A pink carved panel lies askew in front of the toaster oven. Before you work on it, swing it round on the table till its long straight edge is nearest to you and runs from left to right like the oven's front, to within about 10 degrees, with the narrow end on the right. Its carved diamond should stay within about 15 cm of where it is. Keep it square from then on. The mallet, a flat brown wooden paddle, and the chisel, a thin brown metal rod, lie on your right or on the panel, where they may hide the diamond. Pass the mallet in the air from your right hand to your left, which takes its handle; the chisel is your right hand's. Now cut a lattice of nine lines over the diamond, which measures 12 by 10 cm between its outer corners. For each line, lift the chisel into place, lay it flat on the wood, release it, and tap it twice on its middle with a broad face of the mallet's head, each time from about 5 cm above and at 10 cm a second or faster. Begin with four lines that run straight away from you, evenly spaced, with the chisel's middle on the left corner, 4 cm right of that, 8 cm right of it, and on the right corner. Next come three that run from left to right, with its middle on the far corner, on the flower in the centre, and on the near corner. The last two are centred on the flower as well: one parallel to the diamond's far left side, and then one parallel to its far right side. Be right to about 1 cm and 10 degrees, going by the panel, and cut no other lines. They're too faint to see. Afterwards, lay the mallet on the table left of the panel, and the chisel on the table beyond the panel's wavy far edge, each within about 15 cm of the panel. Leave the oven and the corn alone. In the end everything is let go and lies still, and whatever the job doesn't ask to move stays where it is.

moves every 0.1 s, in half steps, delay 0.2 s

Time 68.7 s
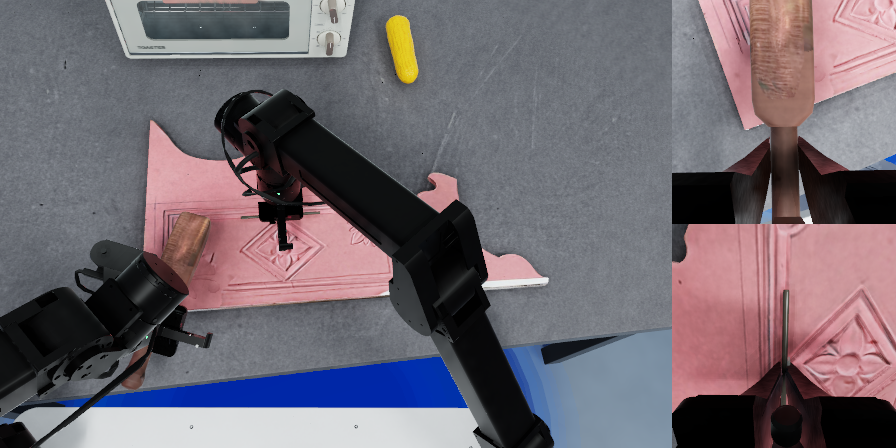C568 R495707341502600499510499401004 L459695298510594533596499474021

R504468441 L496500499
R504480431 L494500501
R501502448 L495500504
R496514472 L495498504
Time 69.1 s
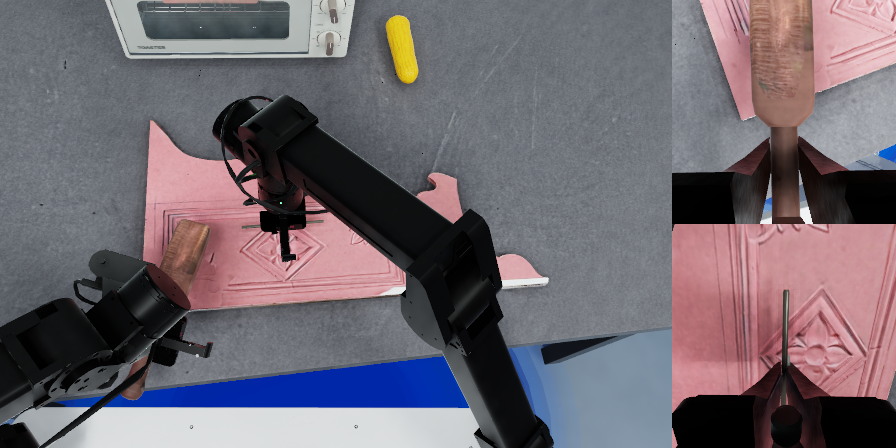C568 R497703332503600498511498401004 L459695296510594533597499474021

R496520492 L495498504
R496522499 L495500504
R494514501502500504514 L498500503
R494508501502500504505
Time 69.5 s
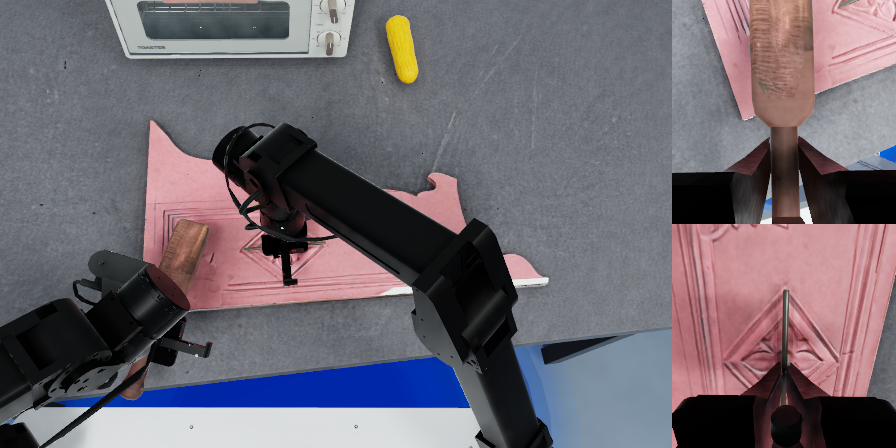C568 R497707328503600499510498401005 L459695297509594534597499475021

R496498499502500504518
R497492500500500503513
R497468500500500503510
R497444500
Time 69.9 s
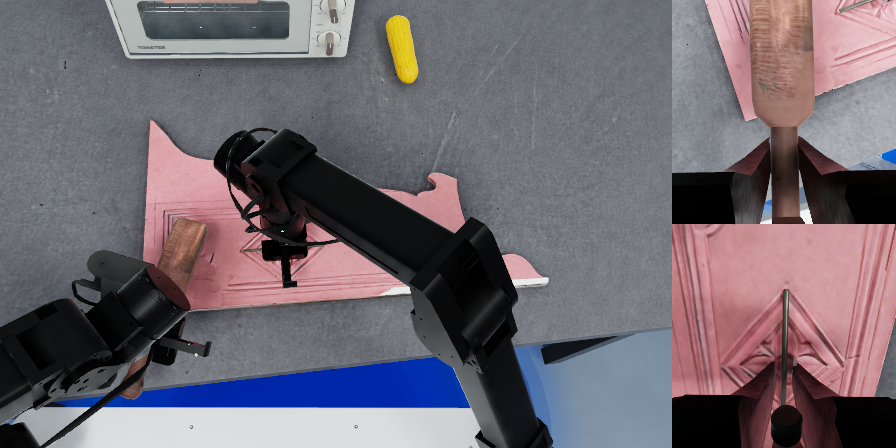C568 R497708328502600499510499401022 L459695297509593534597500475021

R500456497
R501478496
R501494496
R500496497
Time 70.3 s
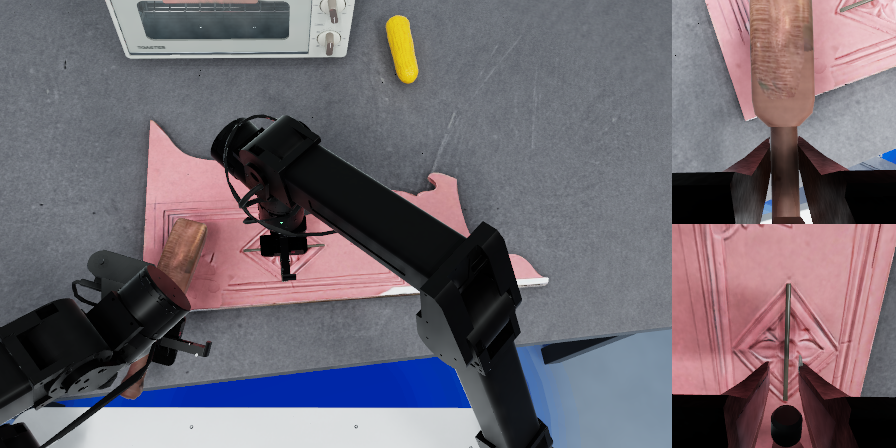C568 R497702329502600499510499401023 L459695297509594534597500475021

R498496499
R498496499
R498496499
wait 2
R545486503 L550502507500502500490
R591474508 L599506511499504502490
R627466517 L647508517
R633466519 L663508521
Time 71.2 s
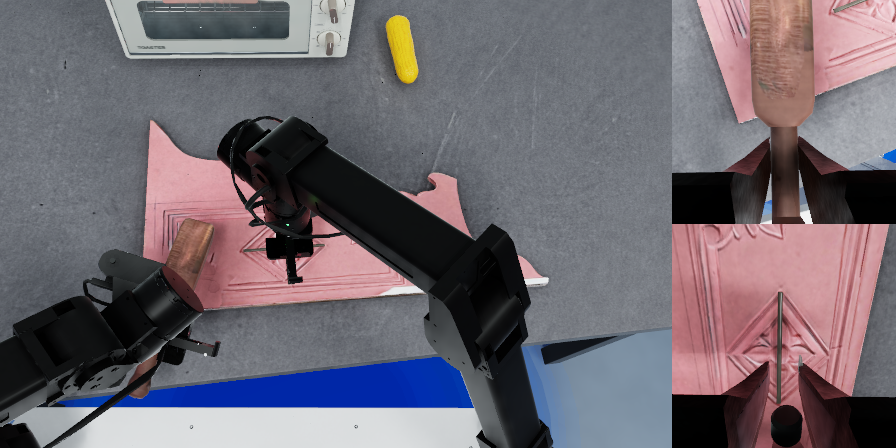C568 R504699328501600498510498400023 L467696297508594533596502473021

R598478513 L617486517
R562486506501494498500 L563462509
R527496500501494498500 L512524504496496505490
R513500500 L496604499490498507490
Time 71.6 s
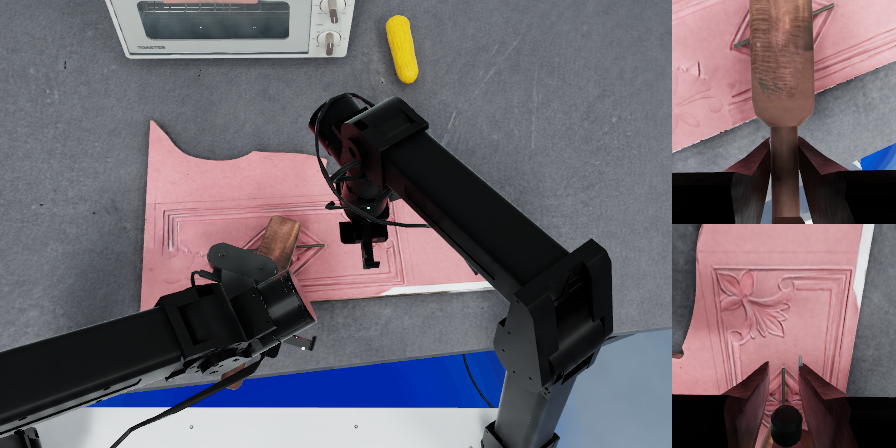C568 R523693331500600499509499400023 L491693300511593534596499473021

R504502501 L488600493490500507490
R503502502 L497538498
R502502504 L504474501
R503502502 L497446498
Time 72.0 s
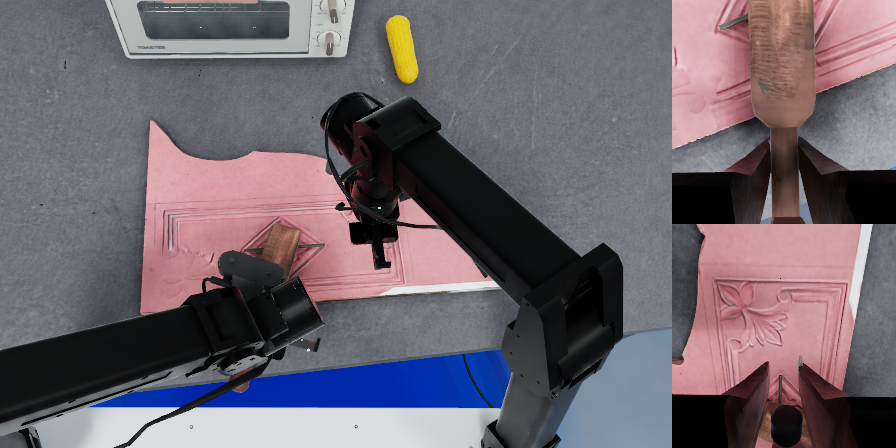C568 R525693331501600499510499400023 L491706300508595531597501474021

R503502502 L495426496
L492426497
L489516494491500506490
L488600493487500508490
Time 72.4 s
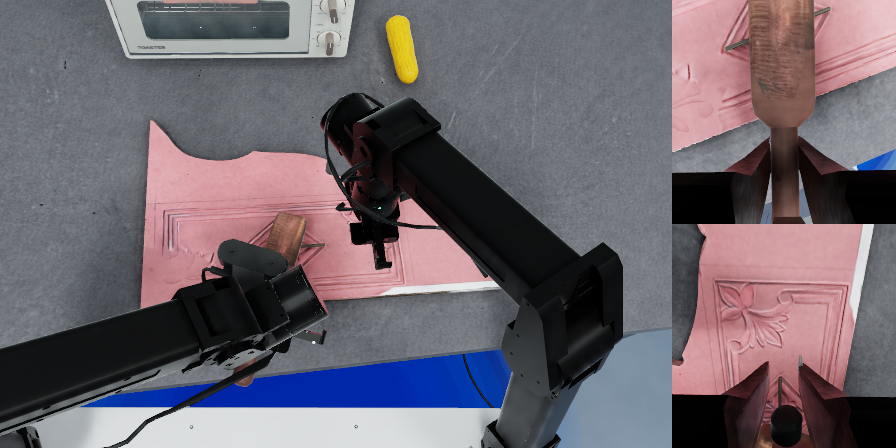C568 R525693331501600499510499401023 L492694301509594532597499474021

L489598492487502508490
L499540494492502501490
L503474500
L497446498
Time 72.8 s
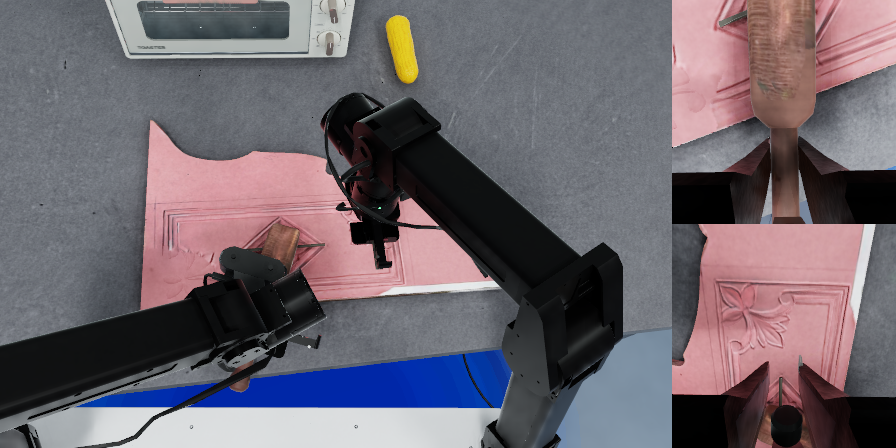C568 R525693331501600499510499401023 L491706300506596527597501474021

R471508499 L456438495
R444514496 L414450488
R393528490 L360480484495500506490
R365538487 L335500477495502506490
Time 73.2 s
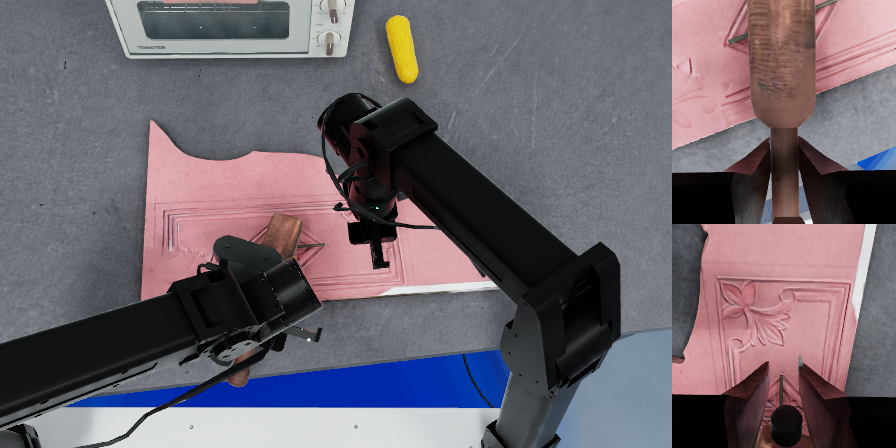C568 R521694331501600500512500401023 L485695301509596528597499475021

R378536487 L364506479496504505490
R410528488 L408504484498506503490
R456514495497506500500 L461504489496508499490
R486508495497504498500 L484504491494506501490
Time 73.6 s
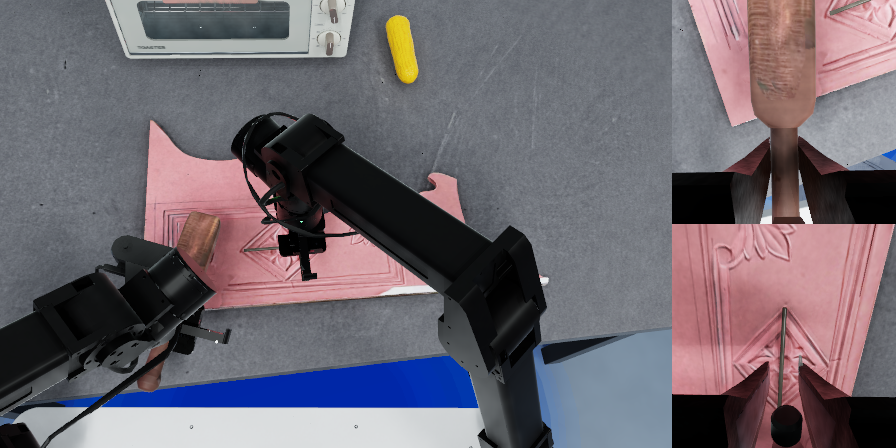C568 R498700329501600501513501401023 L460694298507596528597500476021

R500504497 L499504492496504499490
R500504497 L498504493
R500504497 L498504493
R500504497 L499504494
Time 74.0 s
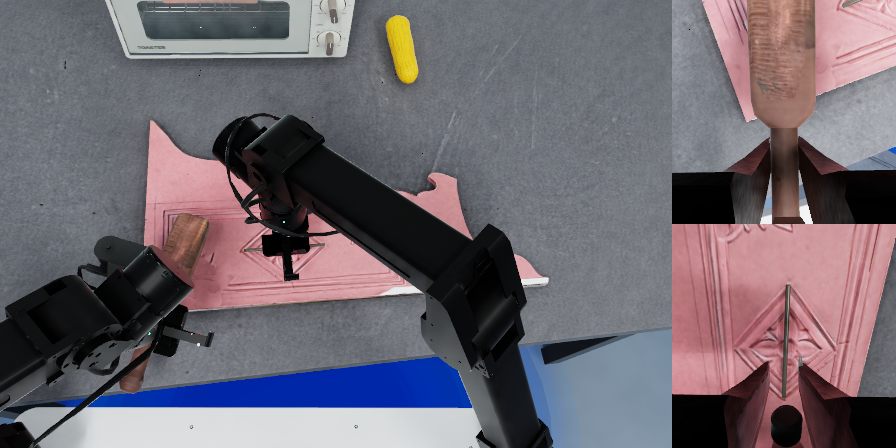C568 R497700329501600500511500401023 L459694298507596528597501474021

R500504497 L498502496
hold
hold
hold
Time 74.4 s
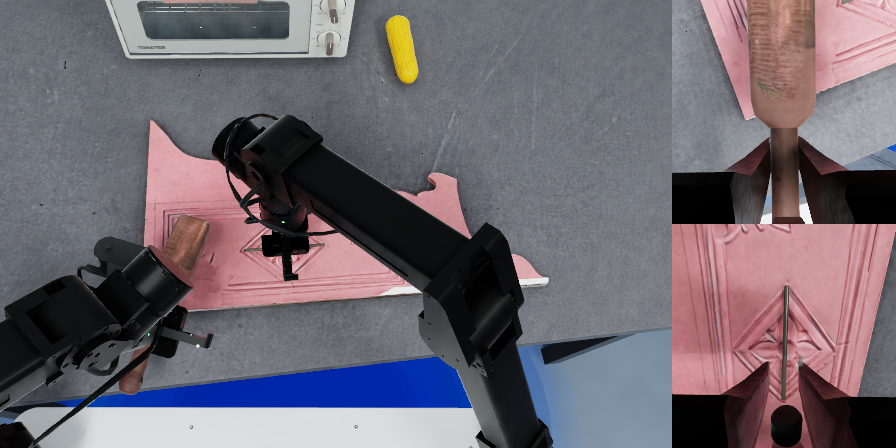C568 R497701329502600500511499401023 L458695297507596526596500474021

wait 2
R500522500 L502500494
R500544500 L501500488
R500544500499500502490 L502500477
R498532503500500503490 L502500467
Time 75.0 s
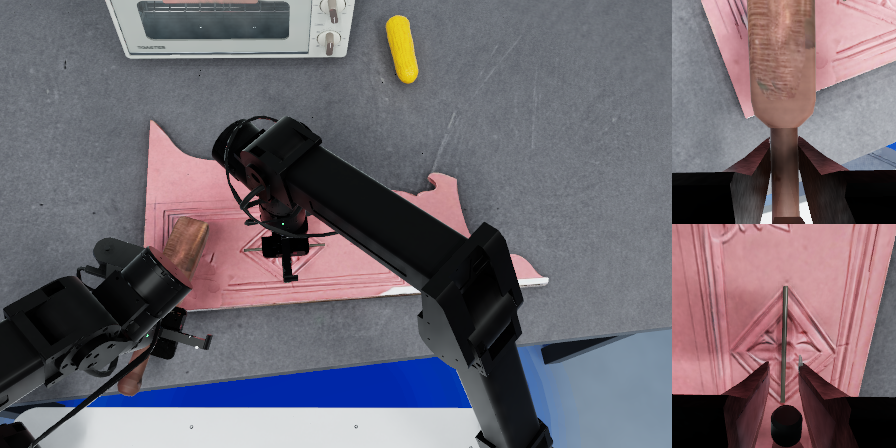C568 R497704328503600499511499401023 L459695296508596526596500473021

R498514503502500504480 L503500460
R499506504502500501486 L500500460
R500494503 L499500464
R502486501 L497500470
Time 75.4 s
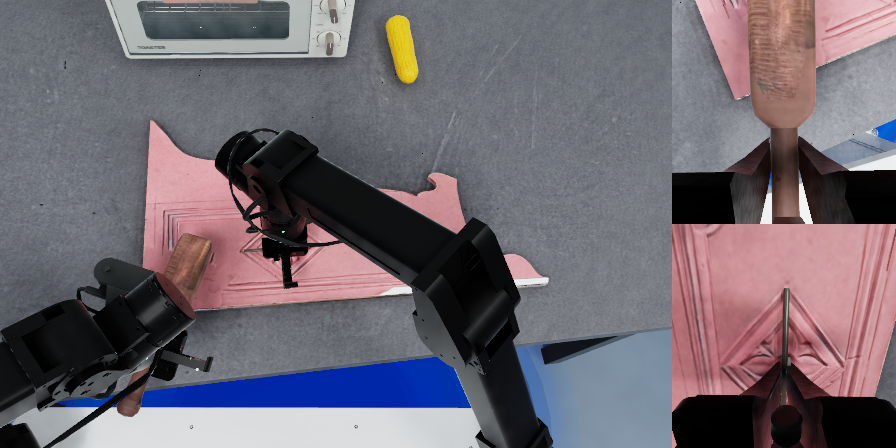C568 R497708328502600499511499401004 L460695289508596525596499472021

R502470484 L498500483
R505462466 L496498492
R504468444502502501497 L496498499
R506482432 L496500502
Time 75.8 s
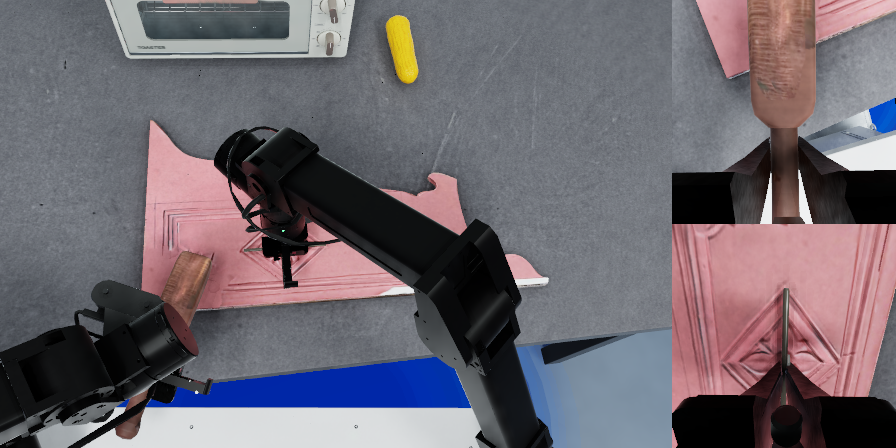C568 R497704324502600499511499401004 L460695284508596525596499473021

R503504450500504500497 L496500505
R499514474 L496500505
R499522494
R499522502
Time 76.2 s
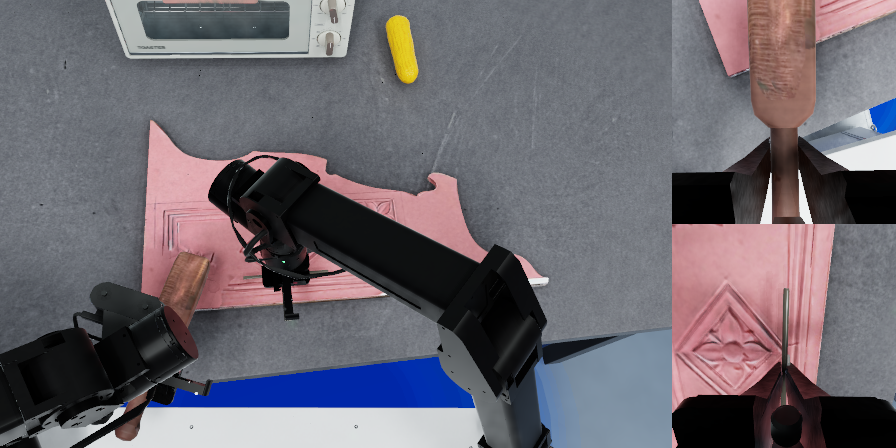C568 R498704316503600498510498401004 L459695285508596526596500473021

R498514503502502504514
R498510503502502504505
R499502502502500501518
R500496503502500501513
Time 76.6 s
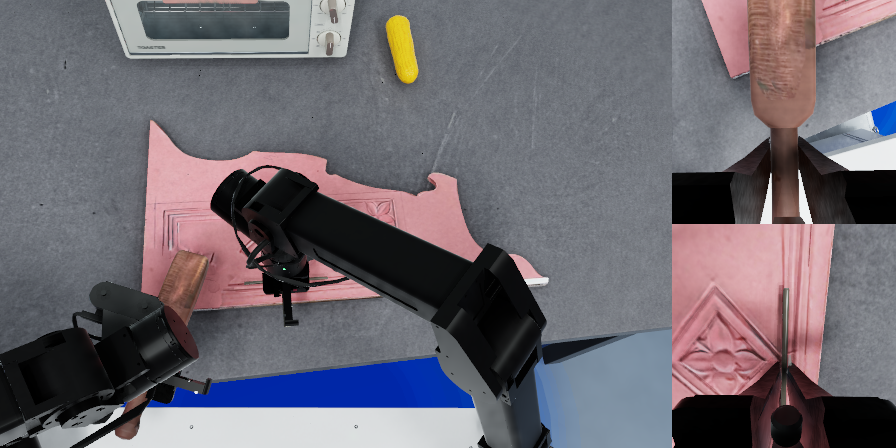C568 R498708316502600499509499400011 L459695285507596526596500474021

R500470503502500501510
R502448501
R502456501
R503478500
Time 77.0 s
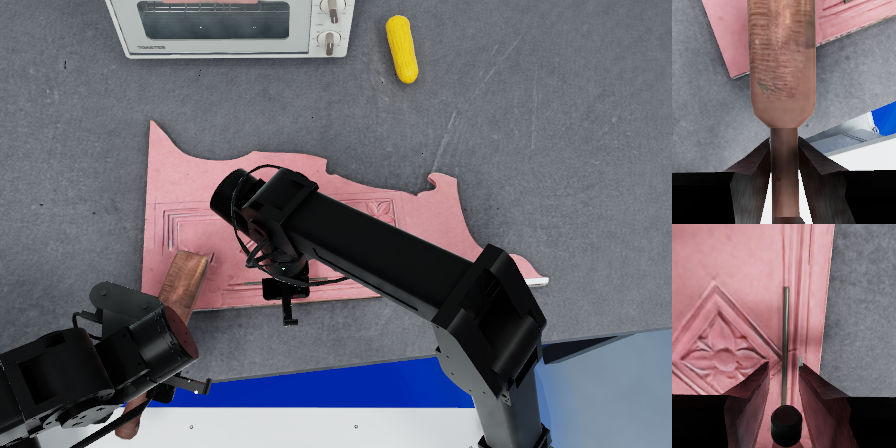C568 R497704316501600499509499400023 L459695285507596526596500474021

R504496498
hold
hold
hold
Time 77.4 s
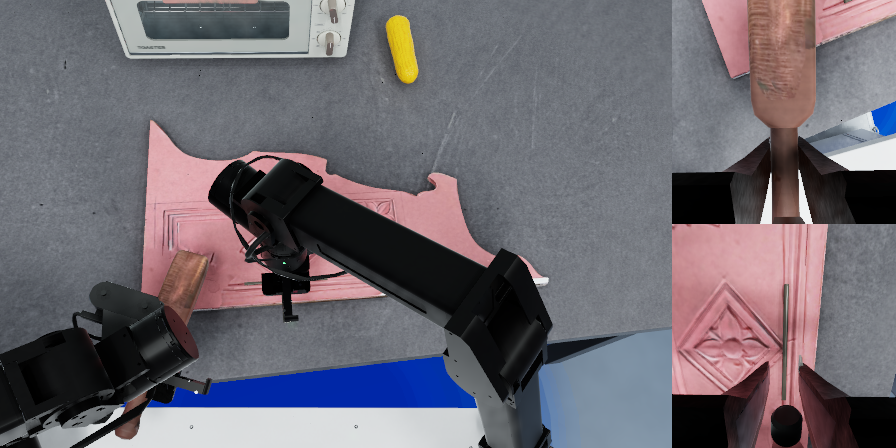C568 R498701316501600499509499400023 L459695285507596526596500474021

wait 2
R546486505 L549502504499502502490
R593476509 L598506508496502502490
R625464516 L651506515
R631464515 L671506517500498493490
R598474508 L623484512502498494490
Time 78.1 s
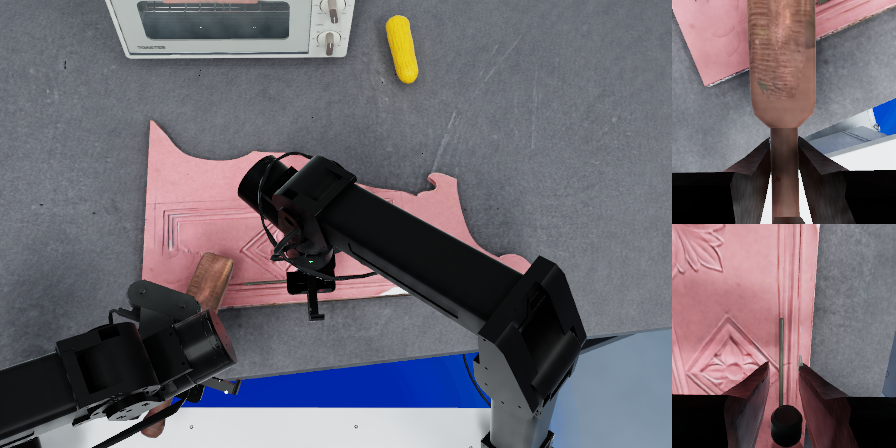C568 R512697317501600500507499400023 L474696286504597524596503471021

R564484505 L567460507
R526494502 L518522503498496503490
R510498500 L500602500492498507490
L494594495491500506490
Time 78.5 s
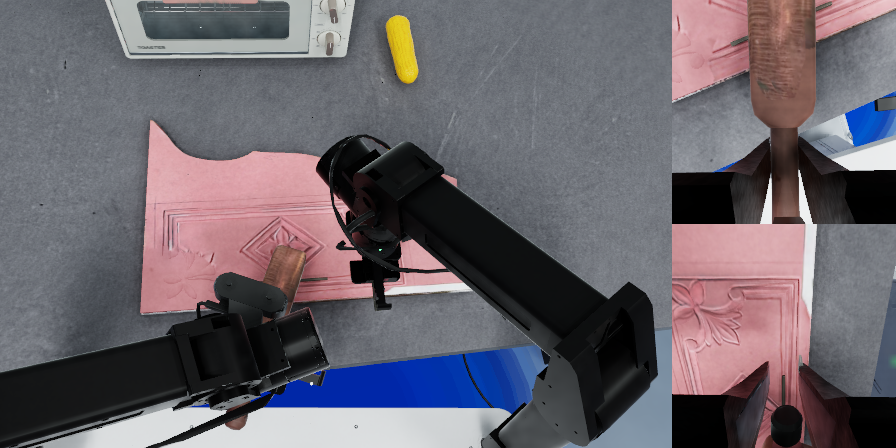C568 R526693318501600500508499400023 L492694288508596526596499472021

L503534500
L509472502
L501444498
L498424499
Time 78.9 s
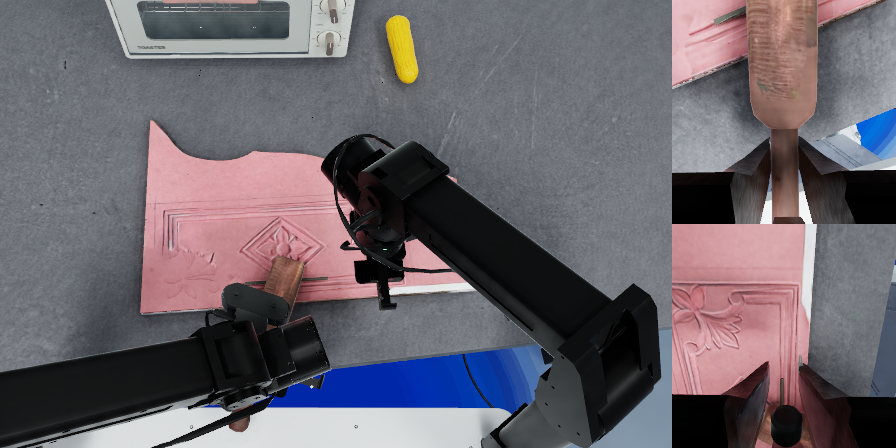C568 R526693318501600499508499400023 L491705287505597523596501473021

L497424498
L491512496491500506490
L491594496485500506490
L494592495486500505490
